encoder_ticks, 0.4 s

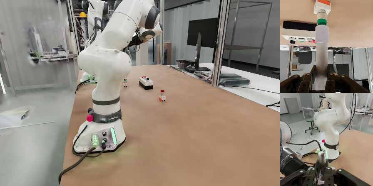R joints 32 40 35 -79 49 119 -101, 232 232 339, -65 63 -42, 69 72 0, 15. L joints -19 9 -75 -153 70 90 21, 225 231 185, 91 27 -30, -29 96 0, 27. Camera -50 -1213 454, 26 91 -33, 96 -28 -1
2415,2504,2451,1154,2608,3404,902,15,1832,2152,1193,304,2841,3070,2287,27

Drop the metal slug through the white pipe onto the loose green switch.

2411,2511,2453,1140,2611,3414,885,0,1832,2152,1192,304,2841,3070,2287,0
